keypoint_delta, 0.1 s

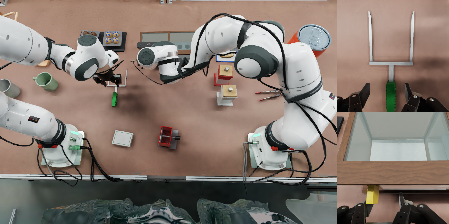R -105 977 669, -2 87 50, 100 0 4, 50. L -316 959 520, 0 100 -1, 100 0 -1, 66. Camera 1034, -1 93 36, 100 1 0

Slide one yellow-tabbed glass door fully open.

R527490494506500499497500497 L501511499494501502503500501
